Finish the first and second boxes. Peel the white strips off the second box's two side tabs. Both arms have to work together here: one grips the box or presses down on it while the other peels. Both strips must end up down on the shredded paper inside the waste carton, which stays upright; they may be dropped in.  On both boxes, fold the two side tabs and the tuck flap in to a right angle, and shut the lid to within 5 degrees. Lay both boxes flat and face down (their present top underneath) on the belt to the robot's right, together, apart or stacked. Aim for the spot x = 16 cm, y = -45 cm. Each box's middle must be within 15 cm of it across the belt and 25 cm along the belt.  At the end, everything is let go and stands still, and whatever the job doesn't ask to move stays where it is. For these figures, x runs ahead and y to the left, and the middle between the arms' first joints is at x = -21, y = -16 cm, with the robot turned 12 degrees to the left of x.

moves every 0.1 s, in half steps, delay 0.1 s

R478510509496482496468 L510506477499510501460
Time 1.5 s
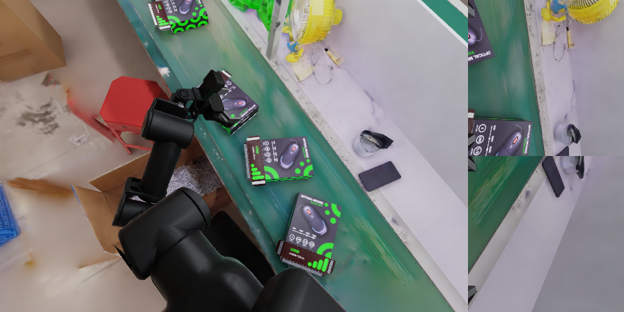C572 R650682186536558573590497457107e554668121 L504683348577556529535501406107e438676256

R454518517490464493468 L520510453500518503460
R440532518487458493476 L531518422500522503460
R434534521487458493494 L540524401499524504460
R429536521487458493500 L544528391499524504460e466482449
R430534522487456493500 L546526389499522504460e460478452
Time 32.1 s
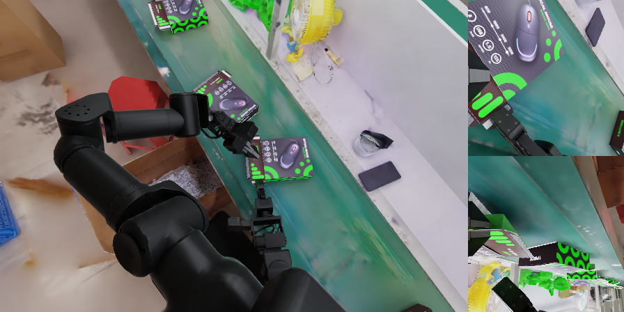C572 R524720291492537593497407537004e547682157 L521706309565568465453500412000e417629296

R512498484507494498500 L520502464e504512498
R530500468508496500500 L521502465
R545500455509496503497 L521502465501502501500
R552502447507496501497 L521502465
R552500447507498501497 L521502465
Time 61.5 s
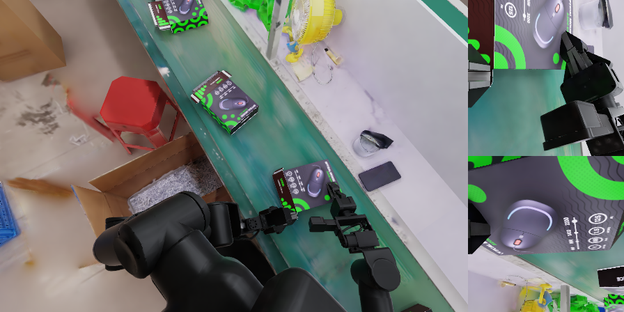C572 R589719289492552585495414551000e587670158 L554723260582555517524496403010e427670237

R500512494
R500512494
R500512494
R500512494
R500512494
R500512494
R500512494
R500512494
R500512494
R500512494 L499504499
R500512494 L494506497
R500512494 L487508496
R500512494 L483510495
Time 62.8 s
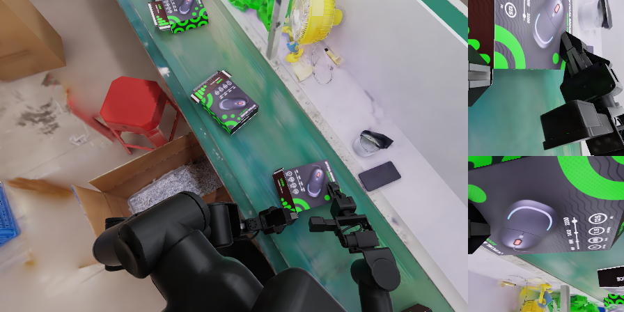C572 R589719289492552585495414551000e587670158 L554723260582554518524496403010e427669237

R500512494 L479506494
R500512494 L476502494
R500512494 L489484500497500506500
R500512494 L497474506496500510500
R500512494 L512470514496498510500
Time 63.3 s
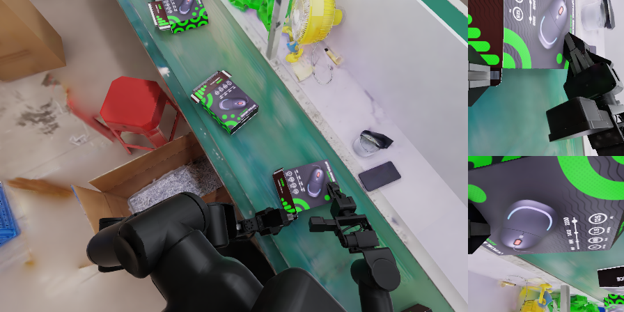C572 R589719289492552585495414551000e587670158 L551721259580557517524495403010e425668237

R500512494 L520472519497498509500
R500512494 L526478522497498509500e542530520
R500512494 L528484523498500511500e549534524
R500512494 L531488526499500510500
R500512494 L533492526497498509500
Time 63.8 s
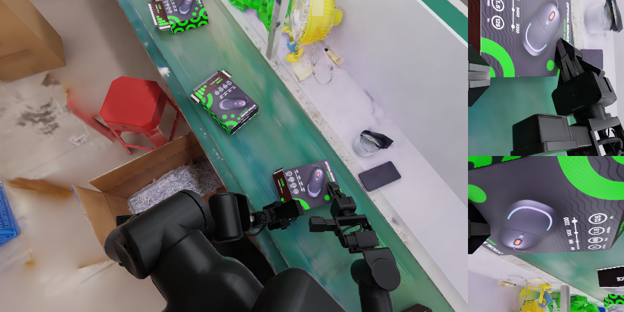C572 R589719289492552585495414551000e587670158 L556716264574566516525495403010e434674240

R500512494 L525504520496498510500
R500512494 L518512516496500510500
R500512494 L509512508497500506517e519508523
R500512494 L503508506499500501517e502502521
R500512494 L482506499500500503512
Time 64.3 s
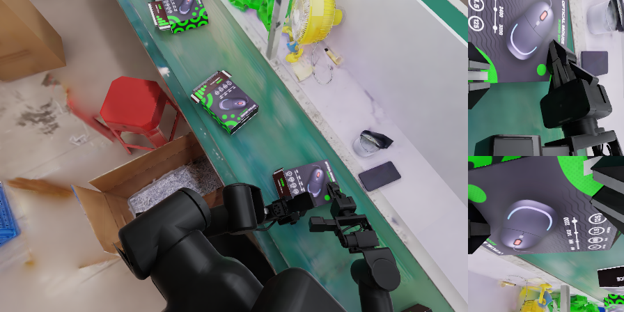C572 R589719289492552585495414551000e587670158 L561716267570570515527494404019e444679243

R500512494 L466504493
R500512494 L467512491
R500512494 L477520495
R500512494 L486522498e482492513
R500512494 L490522499e488494516
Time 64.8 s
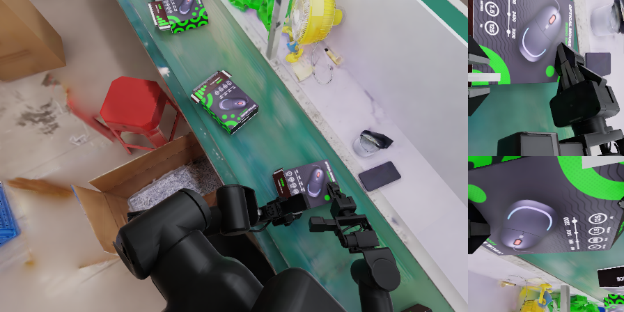C572 R589719289492552585495414551000e587670158 L556717266570570515527494404026e439677243

R500512494 L494516500500502503487
R500512494 L497508497501502501487
R500512494 L497506500500500500486
R500512494 L496508499499500501492
R500512494 L493510499
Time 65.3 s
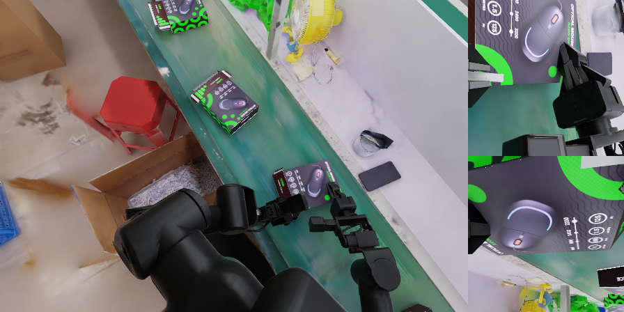C572 R589719289492552585495414551000e587670158 L556718266570570515527495404010e438677245

R500512494 L493510499
R500512494 L494508500
R500512494 L494508500
R500512494 L496506499
R500512494 L496506499
R500512494 L493488499
R500512494 L490468499
R500512494 L497470500
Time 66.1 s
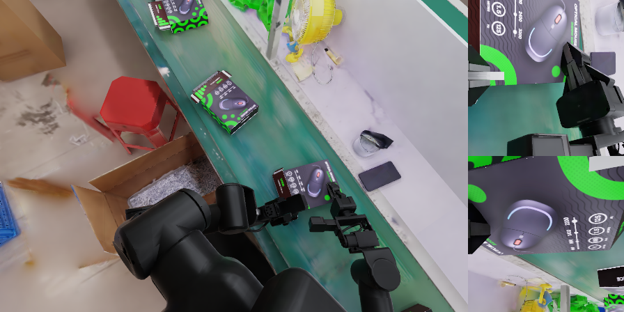C572 R589719289492552585495414551000e587670158 L555717266568571514526494404009e438677245

R500512494 L504484501
R500512494 L503494500
R500512494 L503494500
R500512494 L503494500
R500512494 L504494501
R500512494 L503496500
R500512494
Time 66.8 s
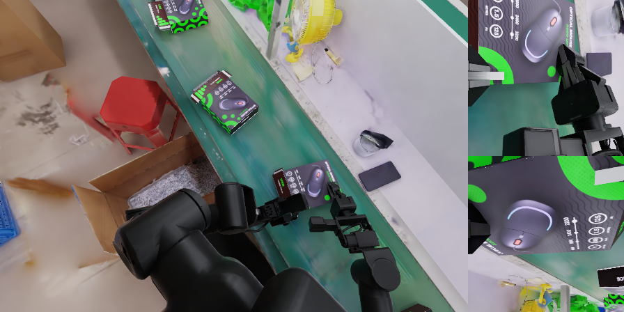C572 R589719289492552585495414551000e587670158 L555715266569571515526494404009e438677245

R500512494
R500512494
R500512494
R500512494 L488488519
R500512494 L474478536
R500512494 L450476565504500501500
R500512494 L432476582
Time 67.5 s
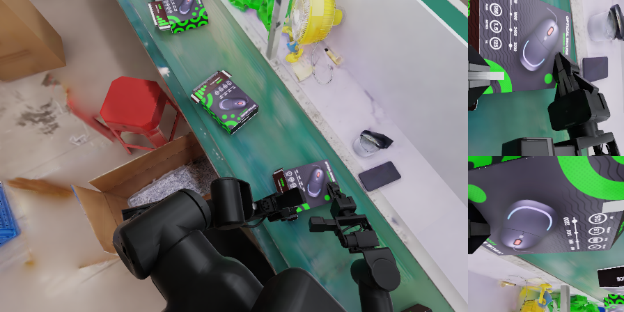C572 R589719289492552585495414551000e587670158 L551711270570570514526494404009e435675246

R500500494 L418482591
R498488493 L413486591506500500500
R491470486496512516500 L405494587
R487456482497524533500 L401500580
R474462475496528537500 L395506577
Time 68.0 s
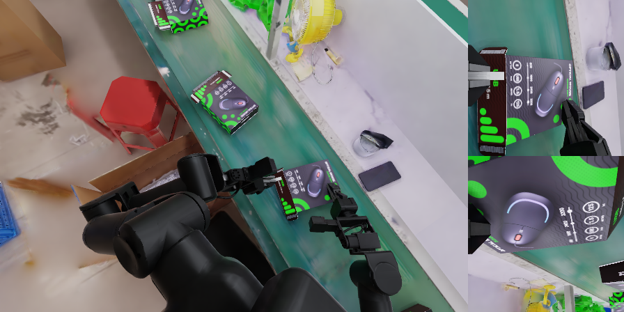C572 R587715287493554584505416554000e585671156 L532706291571569515524495403009e418663250

R469470469496528537500 L392510572
R461478466496528540500 L388514565503498503500
R460486463494528538500 L385516559
R458492463496528537500 L377520550
R459496462494528538500 L377520544502498504500
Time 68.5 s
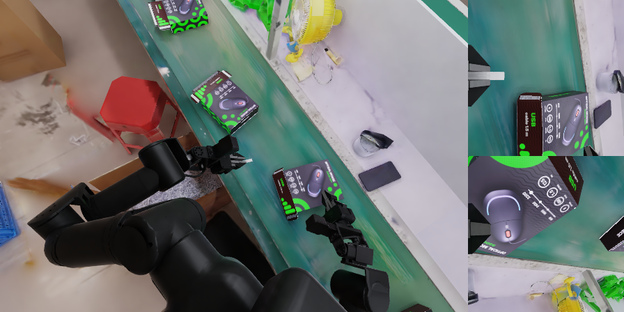C572 R579709278496556582547428551000e573675147 L506707307572568515524496403009e406647244

R459500462494528538500 L375526531
R462500462494530538500 L373528522502498504500
R459504462494530538500 L373530505
R459506462494528538500 L374532492500498503500e501480449
R462508462494528538500 L390532480500500503500e504486455
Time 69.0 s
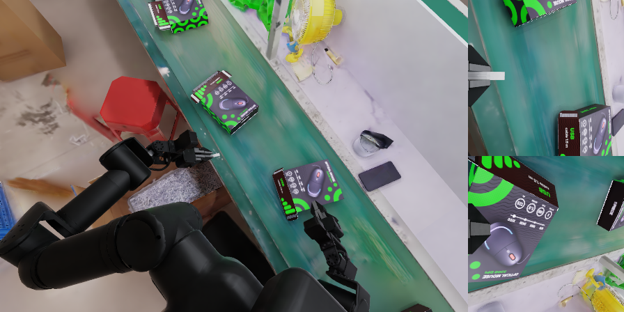C572 R569710269498560580580453538000e555678141 L476712312572568516523498403009e402637234

R465508462494530538500 L406530475
R462508462494530538500 L431522474501498501500
R462510462494528538500 L448518479
R465510464494528538500e447488486 L474510487499500501521
R471510467494530538500e456488489 L488506495499500501521e490484510
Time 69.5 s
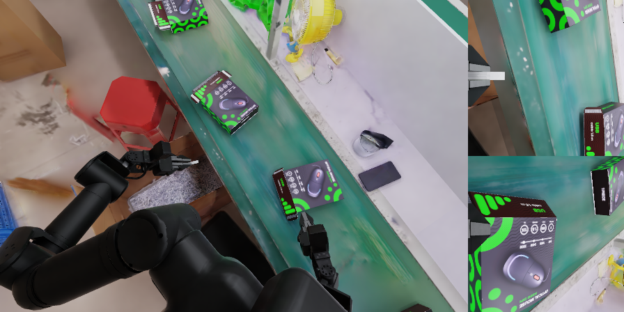C572 R559713260496563577598487516000e536677138 L458717307571568517523500403012e403635226

R485504481497518521500 L496504499500500500515e491486513
R498502493497506506500 L496506496
L497504497
hold
hold
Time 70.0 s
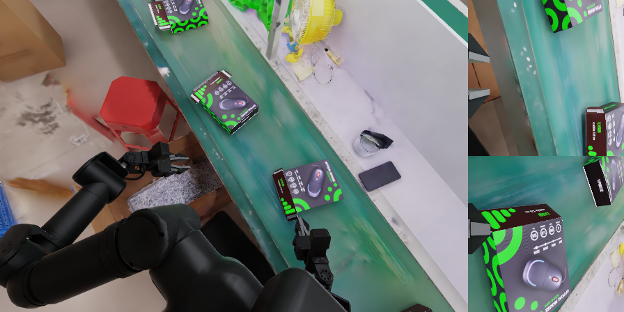C572 R556714256496565576600500506000e531676137 L458717306571568517524500403029e402633227

hold
hold
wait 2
L524490501
L547480503
L581466504
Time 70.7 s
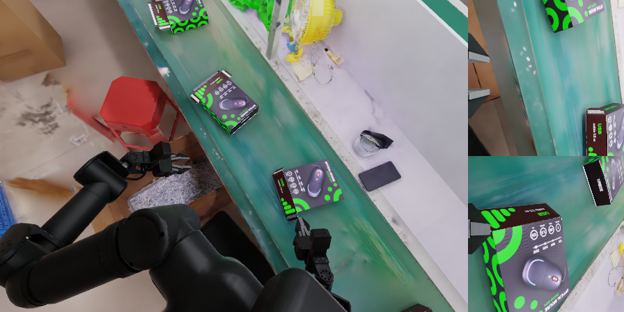C572 R557714256496565576600500506000e531676137 L460717306571569517524499403029e401633228

L601460506
L613460507
L616462510
L618468511501512499500
L619470513501520499500
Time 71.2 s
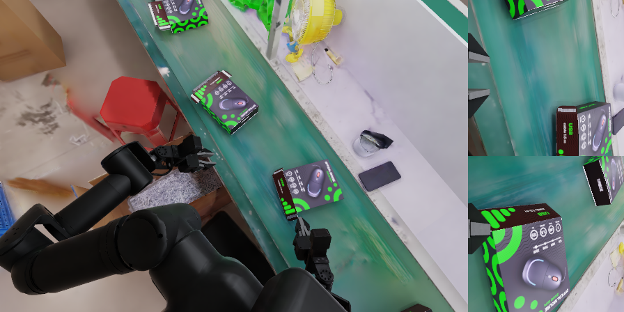C572 R557714256496565576600500506000e531676137 L484709308570569516523499403029e401636236

L619476513503532497471
L621480511503542497471
L617492513501546499483
L615496514501546499500e557530641
L613504507503544500500e573524636
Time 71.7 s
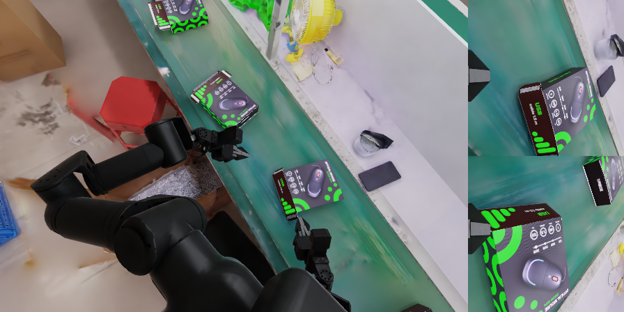C572 R557714256496565576600500506000e531676137 L514706311572569492490499401000e408644267

L615510506503544500500
L599520494500546500500
L584526488503546500500
L560526482503546500500
L543520480501544499500
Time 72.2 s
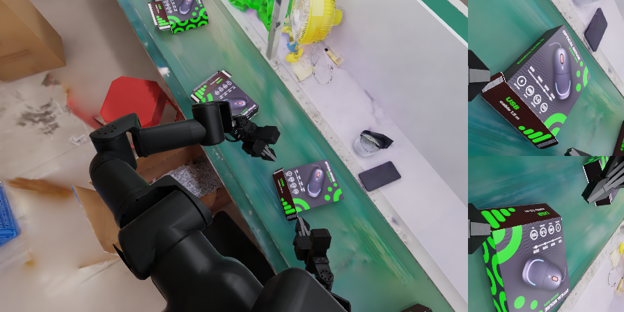C572 R557714256496565576600500506000e531676137 L537711308562570464450499413000e427649293

L524510492500524500500
L513500501
L506496503
hold
hold
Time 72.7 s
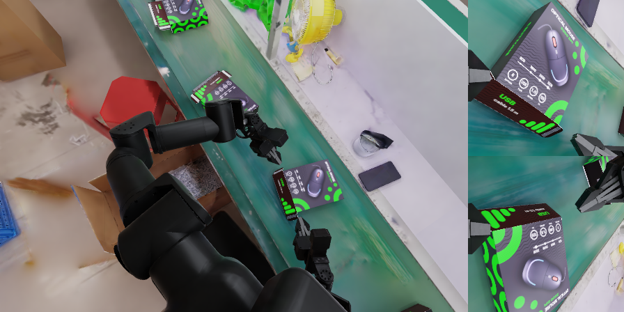C572 R557714256496565576600500506000e532676136 L541713306556570455438499422000e435653297

R505514491511488502500
R509528481523478505500
R520554470520478505500
R518558475519478506500e561492469
R514558488520478505500e566502491
R513556498521476503500
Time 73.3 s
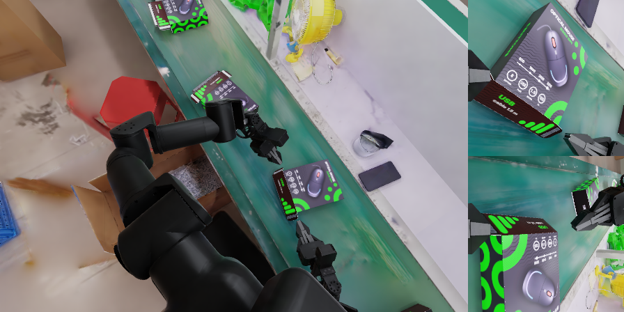C572 R557720254476546585597502526000e540674130 L541713306556570455438499422000e435653297

R504552507521476506500
R503548511523476505500
R495530526511486502500
R491516536
R480498530
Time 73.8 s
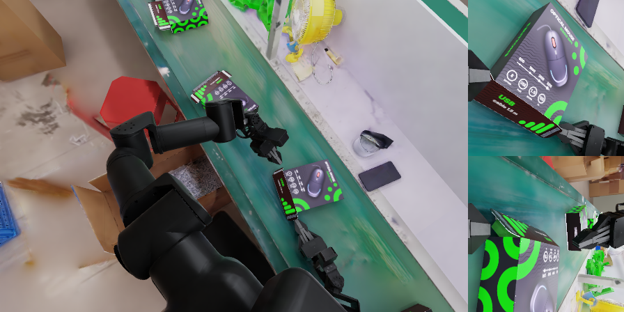C572 R557730258460531586590500543000e550678137 L542713306556570455438499422000e435653297

R479500516
R476492511e505498494
R473484508e508496488
R479480505
R486478503
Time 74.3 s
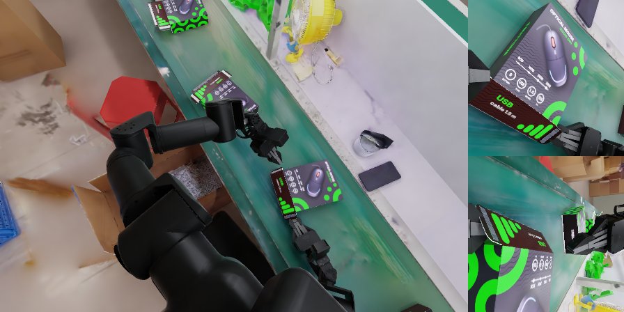C572 R552728262460532586590500543000e550678139 L542713306556570455438499422000e435653297

R494486500
R497492497
R505500483
R512502470
R518496457
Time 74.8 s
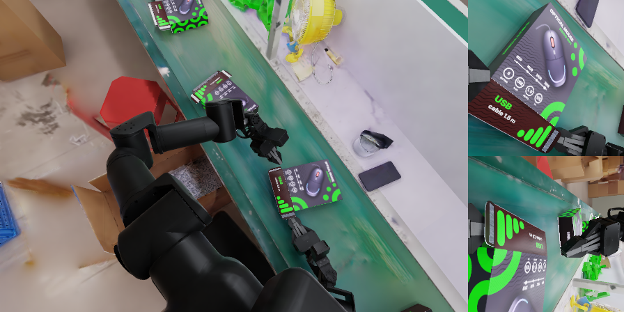C572 R551726260459531586590500543000e550677136 L542713306556570455438499422000e435653297

R520490453
R519476465487516496500
R515466481471530493500
R505450494469532493500e468482467
R504450501471532493500e467496494
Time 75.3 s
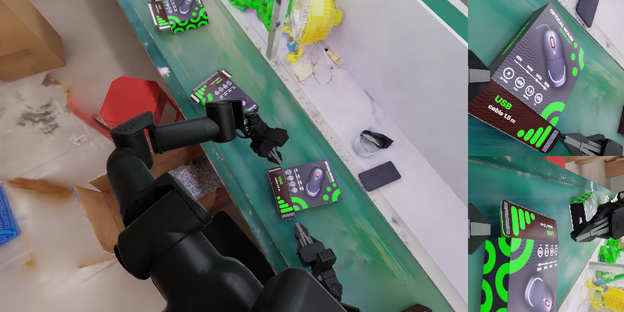C572 R557721253474545585596502529000e547673128 L542713306556570455438499422000e435653297

R496454519471532493500
R490460531470532494500
R490468529487516496500
R491480516
hold
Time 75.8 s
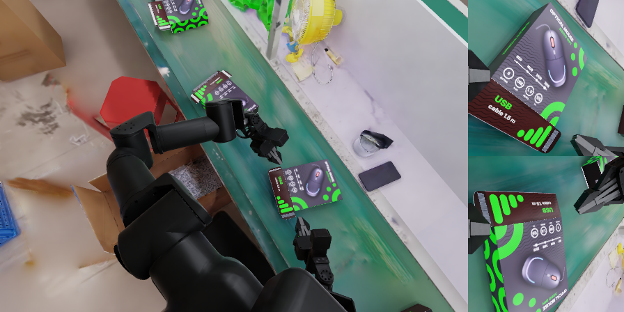C572 R556713256496564577600500506000e540676135 L542713306556570455438499422000e435653297

hold
R492518503500506500500 L497516506500502500500
R483534509500510500500 L496532510500506500500
R480542504 L496540510
R493540499 L500536506
R500536497e517500494 L499532501
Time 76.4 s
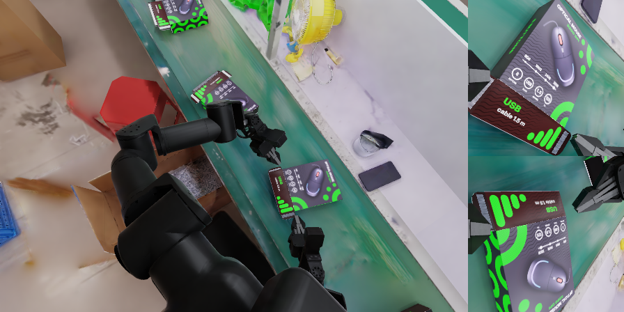C572 R555719258499564577600499502000e536676135 L541719308554570453435500424000e438656296

R500534497e521500495 L499530501
R499528501 L500528500
R496526504 L500526497
R496520510 L501520493
R496514513 L502516489
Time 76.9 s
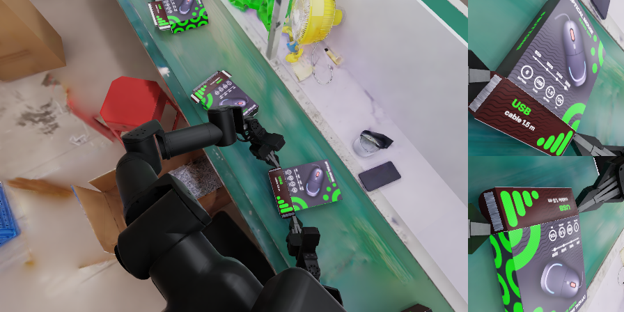C572 R554726258499564577600499502000e539676135 L541726307554570453435500424000e440659294

R496508516e519506512 L502510486
R495506517e523506513 L501506484
R499504513 L501504487
R497502509 L501502490
R499502504 L500502492
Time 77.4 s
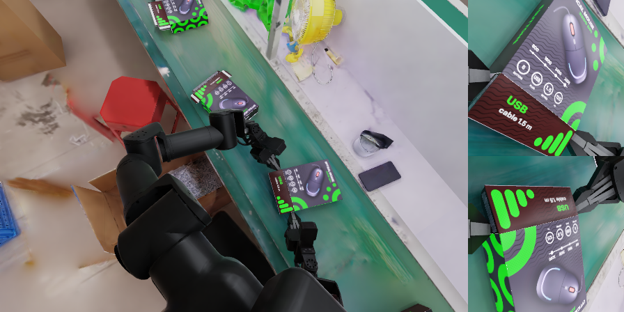C572 R554727262499564577600499502000e542678137 L542727304555570454436500424000e440659293

L498502493
R500498492 L496498504
R502494480 L493494516
R505470483501496501500 L491470519499492499500
R507450490501494501500e529496486 L488450516500482497500
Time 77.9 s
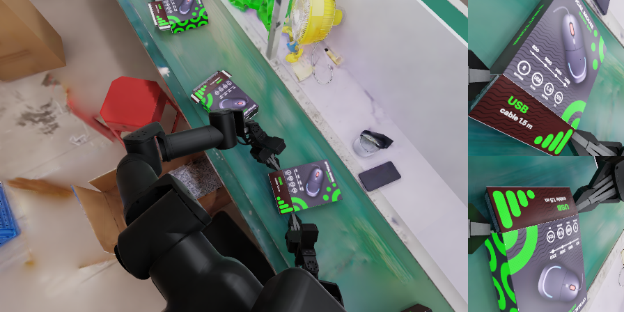C572 R554726260498564577600500502000e543677137 L542726305555569454436499423000e439659293

R525432523503494500500e543510524 L485448484500480497500
R540422554504492498500 L483456457499480499500
R545440575507494498500 L485476437499482499500
R543470581504494498500 L489494430499482499500e459502456
R530506558501494499500 L491506434497482500500e467512450
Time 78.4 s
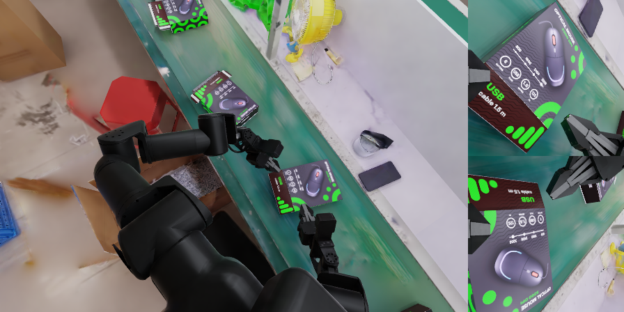C572 R561712269493563578600500509000e552680145 L540716298564568465452501413000e427653290

R521518539504492498500 L495508444497482497500
R508518515 L498506470499490499500
R504508504 L497504489
hold
hold
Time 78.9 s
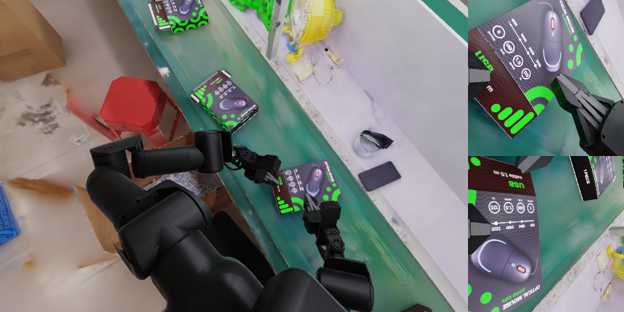C572 R565714276491562578599499513000e557681152 L539717289568567470460500408000e423655283

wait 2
R499510499 L497516500
R499520499 L497532497500498500500
R500522497 L497542497
R500518497 L501542499
R500512497e514498497 L506538503
R500510497e517496497 L510534501
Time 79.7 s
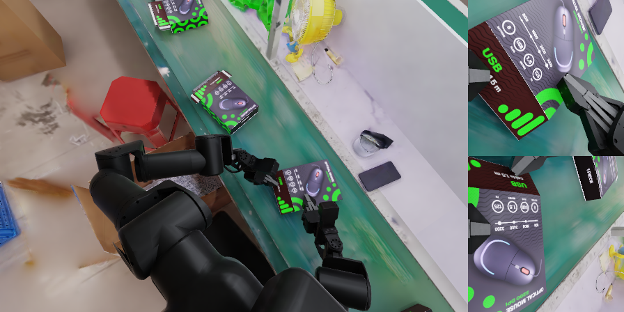C572 R564717276490561579599500513000e557681152 L539724289568567471461500408000e424658281

R501506499 L514526502
R500506497 L517520505
R501506496 L520512505
R501506496 L520508505
R501506496 L519504504
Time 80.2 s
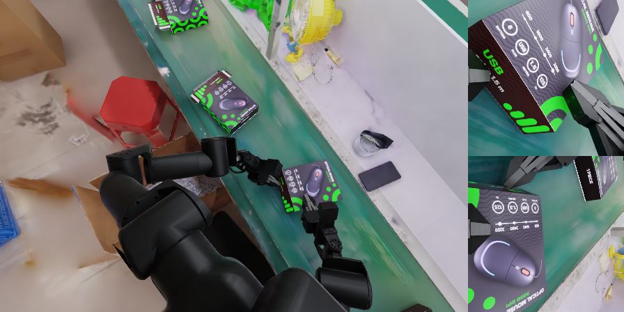C572 R564717276490561579599499513000e559680151 L543730290568567471461500408000e429662281

R500506497e514498499 L517502505
R500506497e517496499 L511500502
R500506497 L506500503
R501494493497502497500 L497500500
R502484489497506494500 L489498498
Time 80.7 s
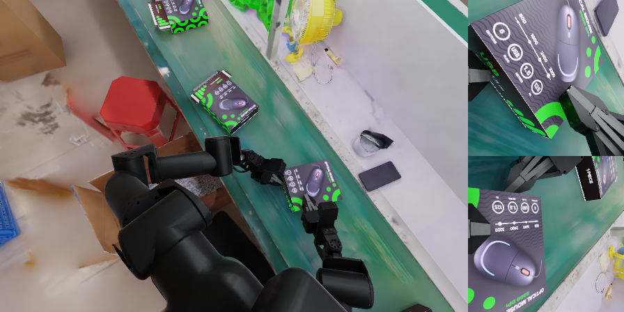C572 R564717276491561579599499512000e560680150 L545730290568567471461500408000e431663281

R505478474500508492500 L475496518503508497500
R503476459501506493500 L466496539504516496500
R504494449500506494500 L468502566506516497500
R508506450501508493500 L479500576507518496500
R505522453501508493500 L500500579508518494500
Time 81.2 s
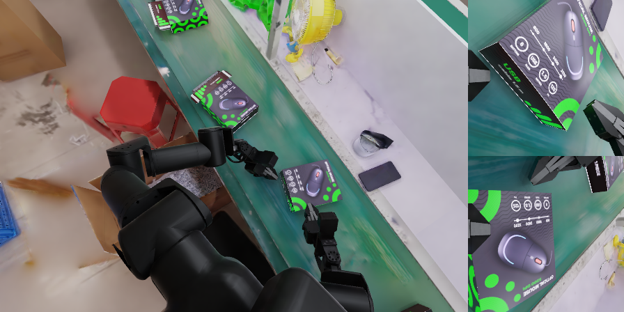C572 R566715267500563578600492506000e558678143 L540729298567565464450504413000e431660285

R503530459501508493500 L518502577507518496500e557520523
R502542469498508493500 L546504556505518494500e576532519
R499550477498508493500 L567502540505516491500
R497548492500508494500 L563502518505518491500
R494546500500508494500 L551502507505518494500
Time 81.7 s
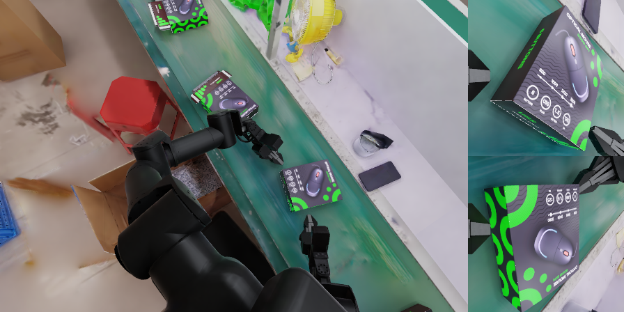C572 R568725259511563577599485498000e553676134 L548729311564563456436512424000e446665290

R496522504 L527502500503510497500
R493504502 L510500501
R499494504
R499494504
R499494504
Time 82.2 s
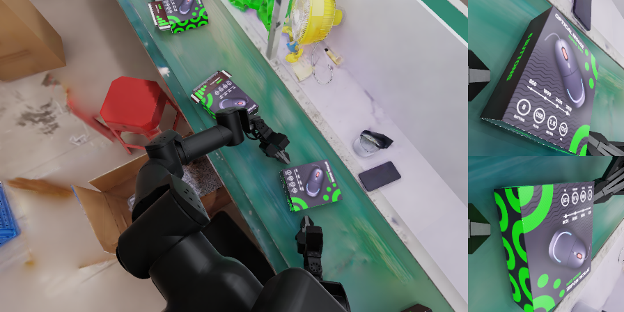C572 R567730259514563577598483495000e551676135 L553730311562563454432515428000e453666292

R499494504
R500496503
R500496503
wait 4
R498500511 L505500488
R494500524 L509500476500502500500
R494502524 L507498471
